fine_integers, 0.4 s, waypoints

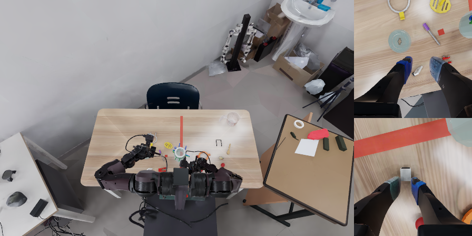R 186 -56 12, 6 30 -95, 98 -21 -1, 14. L 262 194 185, 41 -11 -91, -27 -96 -1, 24. Camera -195 22 1337, 51 1 -86, 2 -100 0
18551,-5575,1226,-22757,-18269,-3503,1353,26156,19404,18524,29894,-4142,6633,2394

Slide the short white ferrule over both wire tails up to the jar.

19257,-6132,4424,-22812,-18249,-3583,0,26154,19409,18521,29891,-4133,6638,2453
